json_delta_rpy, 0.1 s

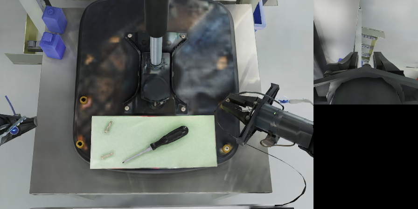R 286 -176 107, 52 74 -43, 81 -58 -1, 7. L 243 338 130, 48 9 -87, -18 98 0, 24. Camera 27 3 919, 30 0 -95, -2 -100 0

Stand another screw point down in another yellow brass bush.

{"right": {"position": {"x": 0.0, "y": 0.8, "z": -0.2}, "grip": 0.05}, "left": {"grip": 0.29}}
